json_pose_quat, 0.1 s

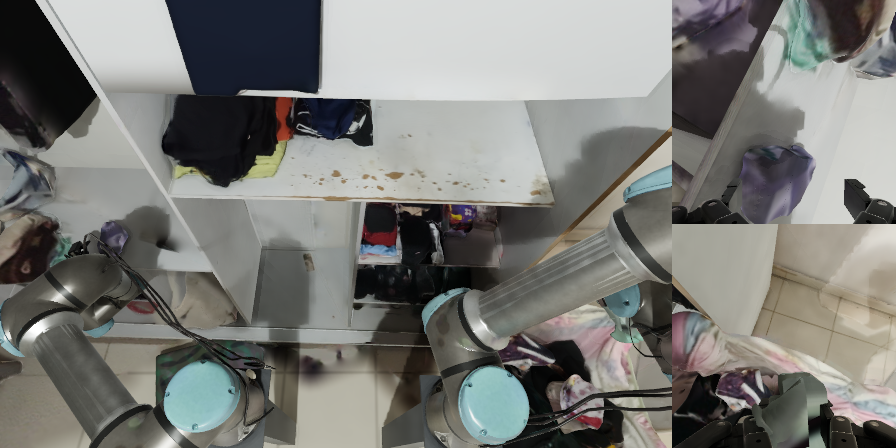R 313 -716 -179, 23 -7 -97, 31 -94 14, 44. L 510 884 -413, 82 22 -53, 42 39 82, 88. Camera -87 20 842, 51 1 -86, 3 -100 0
{"right": {"position": [0.313, -0.716, -0.179], "rotation": [0.054, 0.979, 0.165, 0.111], "gripper": 0.044}, "left": {"position": [0.510, 0.884, -0.413], "rotation": [0.343, 0.434, 0.759, 0.343], "gripper": 0.088}}

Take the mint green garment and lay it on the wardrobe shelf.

{"right": {"position": [0.321, -0.685, -0.082], "rotation": [0.095, 0.985, 0.027, 0.144], "gripper": 0.004}, "left": {"rotation": [0.343, 0.434, 0.760, 0.343]}}
